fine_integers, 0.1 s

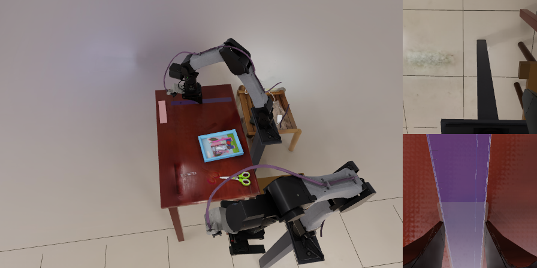R 300 -456 15, -4 3 -100, -5 -100 -3, 28. L 277 310 297, 43 3 -90, 1 -100 -2, 86. Camera 411 487 1076, -7 -56 -82, -99 13 0
29985,-45648,1454,-31126,784,708,2827,27651,30999,29678,-30380,-78,-6950,8629

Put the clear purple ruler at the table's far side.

30743,-46186,4174,-31394,792,219,2550,27648,30995,29680,-30377,-73,-6944,8675
